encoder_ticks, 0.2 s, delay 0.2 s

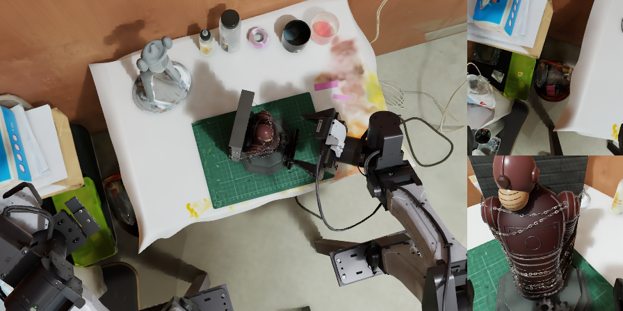R joints -4 71 27 8 -55 -30, 298 -114 148, 52 79 -34, 83 -56 -2, 97. L joints 33 80 103 -85 7 13, 254 369 321, 45 14 -88, 31 -95 1, 98. Camera 162 79 1157, 14 -5 -99, -28 -96 1
2002,2855,2356,2134,1421,1709,97,2419,2963,3217,1077,2130,2197,98

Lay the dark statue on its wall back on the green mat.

1984,2902,2349,2178,1351,1663,98,2419,2963,3217,1077,2130,2197,98
